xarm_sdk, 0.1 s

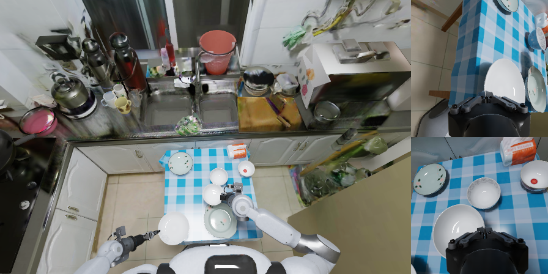R 393 -73 141, 42 17 -89, 1 -98 -18, 4. L 216 288 62, 36 -58 -73, 13 -75 65, 2. Camera 76 44 1363, 49 -2 -87, -3 -100 1
right.set_servo_cartesian([392.6, -73.2, 141.2, -168.7, -24.5, -3.9])
right.set_gripper_position(36)
left.set_servo_cartesian([216.2, 287.5, 61.6, 138.4, -11.3, 19.6])
left.set_gripper_position(21)

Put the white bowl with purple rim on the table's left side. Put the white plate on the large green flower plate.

right.set_servo_cartesian([384.9, -17.0, 119.8, -169.0, -24.1, -0.2])
right.set_gripper_position(0)
left.set_servo_cartesian([216.2, 287.7, 61.6, 138.5, -11.3, 19.6])
left.set_gripper_position(0)
